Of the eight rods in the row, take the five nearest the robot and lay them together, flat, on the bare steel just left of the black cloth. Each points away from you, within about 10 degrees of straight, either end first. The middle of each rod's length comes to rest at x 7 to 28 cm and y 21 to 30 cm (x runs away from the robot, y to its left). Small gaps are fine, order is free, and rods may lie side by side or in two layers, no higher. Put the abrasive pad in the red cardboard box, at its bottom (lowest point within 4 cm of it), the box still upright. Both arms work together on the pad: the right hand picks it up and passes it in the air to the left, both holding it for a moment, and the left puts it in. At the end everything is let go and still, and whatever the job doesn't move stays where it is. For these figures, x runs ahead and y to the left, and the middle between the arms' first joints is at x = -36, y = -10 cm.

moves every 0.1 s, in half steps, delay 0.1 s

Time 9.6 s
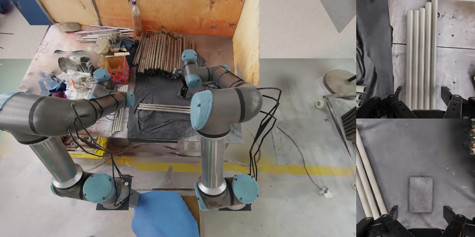C562 R513755433500600500540500592088 L404761408500600500400500500076

L500440500
L500462500
L500478500
L500488500
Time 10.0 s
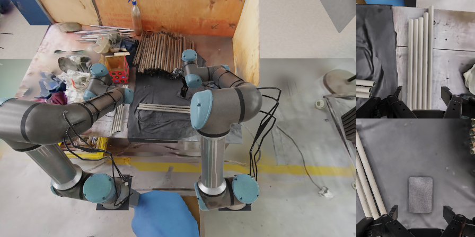C562 R513755433500600500540500592088 L404753408500600500400500500076

L500494500
hold
hold
hold
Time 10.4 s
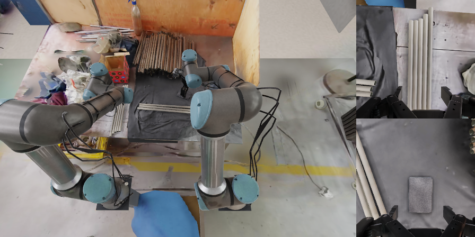C562 R513755433500600500540500592088 L404752408500600500400500500076

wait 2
R500512502500500500483
R500524504500500500483
R498540506500500500482
R498556506
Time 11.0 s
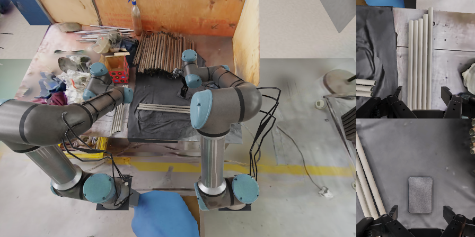C562 R513756434500600500540500592082 L404752408500600500400500500076

R498556504500500500493
R498554502
R500544500
R500536500
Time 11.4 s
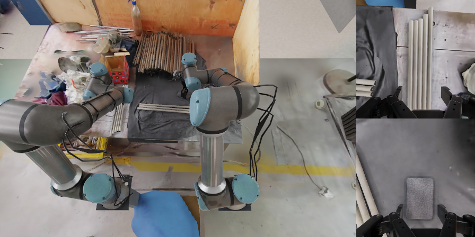C562 R513762434500600500540500592070 L404752408500600500400500500076

R500524500500500500494
R500516500500500500494
R500510500500500500494
R500506500
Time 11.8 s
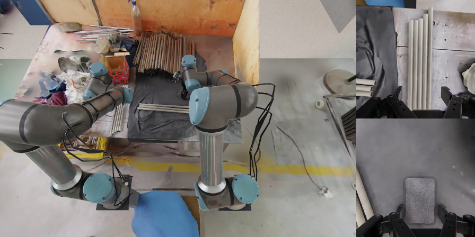C562 R513765434500600500540500592068 L404752408500600500400500500076

hold
hold
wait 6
R500500498500500500492
R500500498500500500492
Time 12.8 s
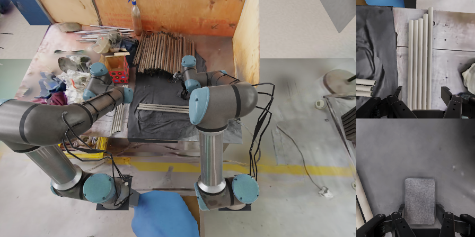C562 R512766435500600500540500592064 L404752408500600500400500500076

R500500498500500500492
hold
R500496494
R500490492
